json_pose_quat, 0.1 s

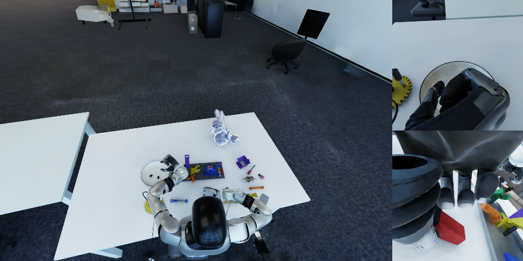R 234 -51 10, 41 3 -91, 12 -99 2, 18, tips 7 -81 133, 6 -112 132, 13 -77 86, 27 -80 86, 39 -82 70. L 378 225 117, -10 90 -41, 99 10 -2, 42, tips 6 66 136, 2 121 134, 10 78 85, 25 81 82, 38 84 71. Camera -129 50 1011, 66 -4 -75, -4 -100 2
{"right": {"position": [0.234, -0.051, 0.010], "rotation": [0.001, -0.976, -0.060, -0.208], "gripper": 0.018, "thumb": [0.007, -0.081, 0.133], "index": [0.006, -0.112, 0.132], "middle": [0.013, -0.077, 0.086], "ring": [0.027, -0.080, 0.086], "little": [0.039, -0.082, 0.070]}, "left": {"position": [0.378, 0.225, 0.117], "rotation": [0.407, -0.569, -0.619, -0.357], "gripper": 0.042, "thumb": [0.006, 0.066, 0.136], "index": [0.002, 0.121, 0.134], "middle": [0.010, 0.078, 0.085], "ring": [0.025, 0.081, 0.082], "little": [0.038, 0.084, 0.071]}}

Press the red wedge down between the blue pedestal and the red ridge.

{"right": {"position": [0.234, -0.051, 0.032], "rotation": [0.002, -0.976, -0.059, -0.208], "gripper": 0.000, "ring": [0.028, -0.080, 0.086]}, "left": {"rotation": [0.408, -0.569, -0.619, -0.356], "gripper": 0.045, "thumb": [0.006, 0.067, 0.136], "index": [0.002, 0.120, 0.134]}}
